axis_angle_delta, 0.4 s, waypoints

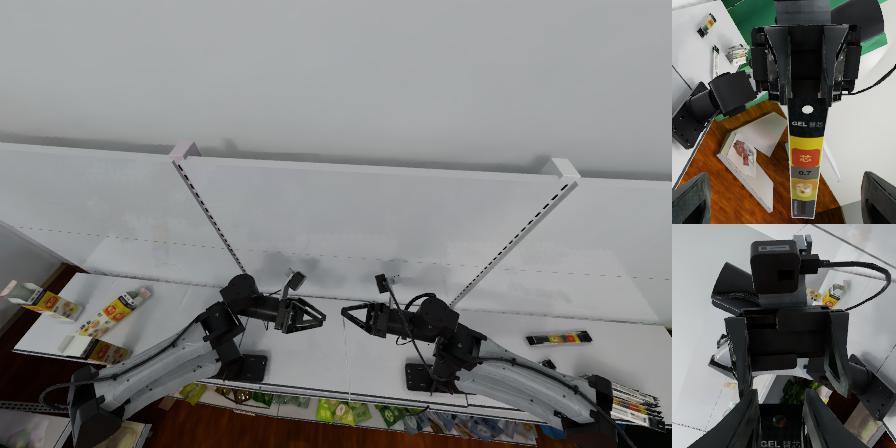R 84 -27 300, 17 99 -2, 41 -9 -91, 24. L 72 41 275, -14 -99 -5, -44 2 90, 75. Camera -121 -12 882, 62 3 -78, 5 -100 0

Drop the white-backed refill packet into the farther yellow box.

right position: 0.0 0.0 -0.1; rotation: -0.52 0.22 -0.83 0.3; gripper: 2.1
left position: -1.4 -1.7 0.3; rotation: -0.21 0.31 -0.93 6.1; gripper: 7.6
